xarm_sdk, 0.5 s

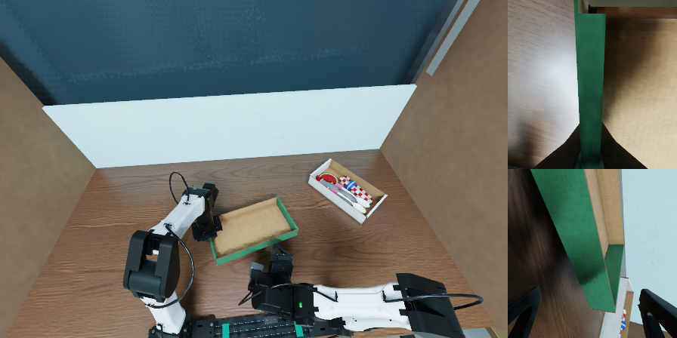R 189 -65 130, 91 7 -42, 42 -17 89, 74. L 284 165 83, -16 -1 -99, 28 -96 -4, 8. Camera -45 9 872, 65 -4 -76, -8 -100 -2
right.set_servo_cartesian([188.7, -64.8, 130.0, 115.1, -10.3, 89.4])
right.set_gripper_position(681)
left.set_servo_cartesian([284.3, 165.2, 83.2, -177.8, 8.9, 16.6])
left.set_gripper_position(74)

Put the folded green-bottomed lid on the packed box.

right.set_servo_cartesian([186.9, -25.9, 130.2, 101.4, 0.5, 99.9])
right.set_gripper_position(686)
left.set_servo_cartesian([309.8, 175.0, 88.9, -179.2, 11.3, 11.9])
left.set_gripper_position(0)
